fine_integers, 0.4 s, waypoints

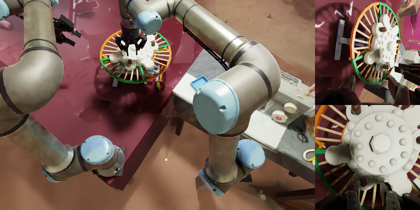R 443 192 290, 2 9 -100, 22 -97 -8, 38. L 460 439 351, 0 -71 -71, 7 -71 70, 60. Camera -198 44 975, 47 3 -88, 3 -100 -1
44296,19198,29050,-30367,-3345,-423,3776,45984,43916,35123,23564,830,-320,6022

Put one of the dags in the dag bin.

43350,20546,29429,-31124,-2418,-317,3744,45984,43913,35109,23555,841,-289,6076
